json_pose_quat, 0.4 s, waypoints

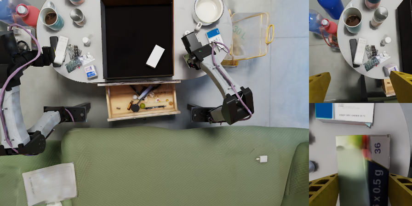R 303 -288 59, 17 -30 -94, -88 -48 0, 65. L 281 390 257, 44 -2 -90, -3 -100 1, 87. Camera 151 2 1101, -8 -7 -99, 1 -100 7
{"right": {"position": [0.303, -0.288, 0.059], "rotation": [0.086, 0.847, -0.502, 0.149], "gripper": 0.065}, "left": {"position": [0.281, 0.390, 0.257], "rotation": [0.008, 0.974, -0.012, 0.224], "gripper": 0.087}}

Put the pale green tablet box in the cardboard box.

{"right": {"position": [0.315, -0.259, 0.127], "rotation": [0.075, 0.889, -0.425, 0.155], "gripper": 0.060}, "left": {"position": [0.298, 0.356, 0.217], "rotation": [0.001, 0.968, 0.006, 0.249], "gripper": 0.080}}
